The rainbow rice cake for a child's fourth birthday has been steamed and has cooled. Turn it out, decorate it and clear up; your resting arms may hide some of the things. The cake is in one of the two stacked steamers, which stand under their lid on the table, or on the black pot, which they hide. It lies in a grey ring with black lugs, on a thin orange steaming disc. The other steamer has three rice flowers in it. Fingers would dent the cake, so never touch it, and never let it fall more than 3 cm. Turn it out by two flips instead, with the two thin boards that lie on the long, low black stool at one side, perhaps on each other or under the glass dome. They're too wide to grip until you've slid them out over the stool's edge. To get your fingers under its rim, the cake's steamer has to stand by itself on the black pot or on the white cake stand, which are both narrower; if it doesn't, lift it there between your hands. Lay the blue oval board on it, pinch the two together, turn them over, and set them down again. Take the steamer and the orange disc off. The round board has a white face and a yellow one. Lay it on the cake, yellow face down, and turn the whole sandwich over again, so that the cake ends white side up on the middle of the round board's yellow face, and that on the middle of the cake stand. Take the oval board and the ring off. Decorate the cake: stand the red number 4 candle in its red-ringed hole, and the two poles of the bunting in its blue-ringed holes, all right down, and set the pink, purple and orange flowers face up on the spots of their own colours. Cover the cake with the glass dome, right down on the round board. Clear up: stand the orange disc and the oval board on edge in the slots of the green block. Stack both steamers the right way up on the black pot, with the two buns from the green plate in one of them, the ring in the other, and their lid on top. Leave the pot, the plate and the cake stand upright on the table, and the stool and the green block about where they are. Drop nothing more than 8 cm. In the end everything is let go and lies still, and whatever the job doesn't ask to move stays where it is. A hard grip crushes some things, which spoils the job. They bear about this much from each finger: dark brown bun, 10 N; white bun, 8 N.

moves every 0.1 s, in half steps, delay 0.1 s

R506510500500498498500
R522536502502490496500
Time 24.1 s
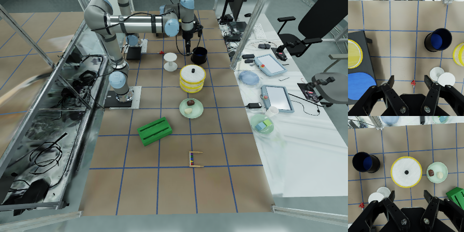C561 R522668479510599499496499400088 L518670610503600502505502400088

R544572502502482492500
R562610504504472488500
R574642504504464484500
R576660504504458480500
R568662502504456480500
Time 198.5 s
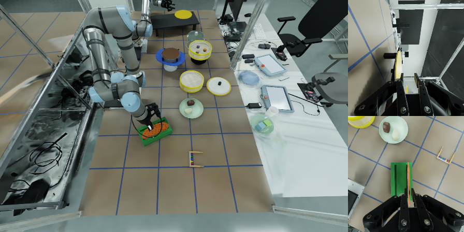C561 R461701345515599508546501411023 L499710762589500455500400500036

hold
hold
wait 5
R496454496
R490410494
R490412494
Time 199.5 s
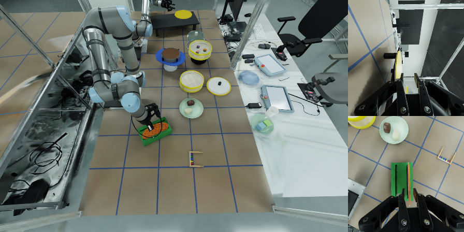C561 R461700345515598510546502411030 L499710762589500455500400500036

R492428496
R494456498
R498476500
R498490500
hold
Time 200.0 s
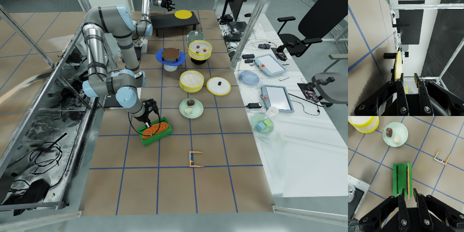C561 R459690344515598509546502411030 L499710762589500455500400500036

R500506500
R502508500
R502510500
R502510500
R502510500
R502510500
R500510502
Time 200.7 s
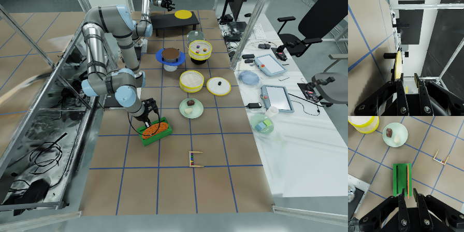C561 R459689344515598509546501411030 L499710762589500455500400500036

R500508502
R500506500
hold
hold
hold
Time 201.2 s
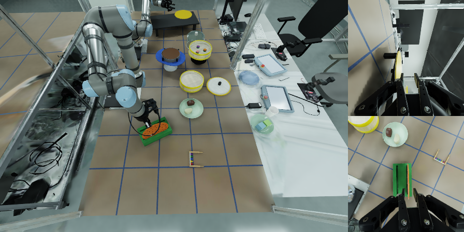C561 R459690344515598509546501411030 L499710762589500455500400500036

hold
L502512498
L504522496
L506534494
L510544494
L512548492
L512550492
L510544492
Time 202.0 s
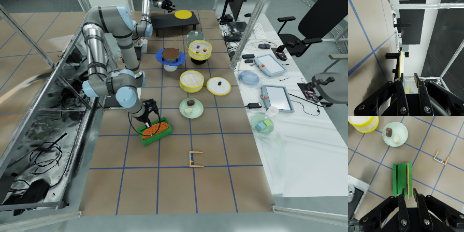C561 R459690344515598509546501411030 L500715762589501455500400500036

L518538490
L524530486
L532526482
L538524480
L540522478
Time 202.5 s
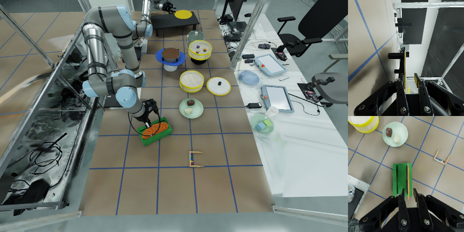C561 R459690344515598509546501411030 L503720760589501455500400500036

L542522478
L532518482
L522514488
L514510492
L508506496498500500464
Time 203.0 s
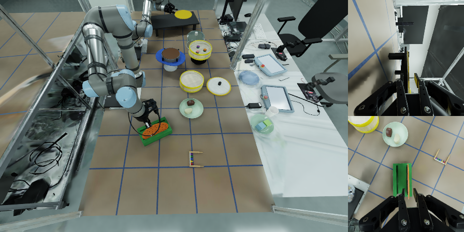C561 R459690344515598509546501411030 L508722757589501455500400500036

L504504498498500500464
L502504498498500500464
hold
L502502500500500500480
L502502500500500500495
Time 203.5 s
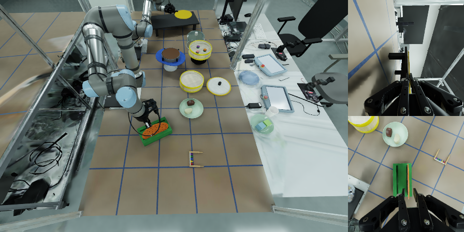C561 R459690344515598509546501411030 L508722757589500455500400500006

L502502500500500500495
L502502500500500500495
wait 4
L500462500
L500422500
L496396480486502506495
L494380462474502512495
L492378444462502520495
L490382432452502524495
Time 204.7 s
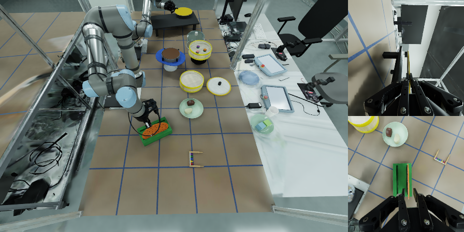C561 R459690344515598509546501411030 L508712755589500455503400505006

L490384426448504526495
L490386422446504528495
L492412440424504540495
L494440458400502553495
L496464476380502563495
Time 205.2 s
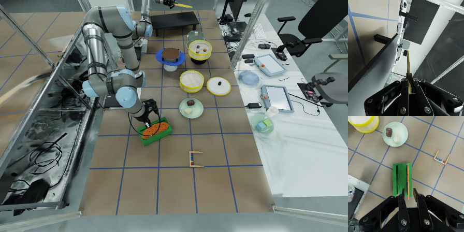C561 R459690344515598509546501411030 L507696745588500453518407533006

L498480486366500571495
L498490492360500575495
L498494496358500577495
L498496498356500577495
L498496498356500577495
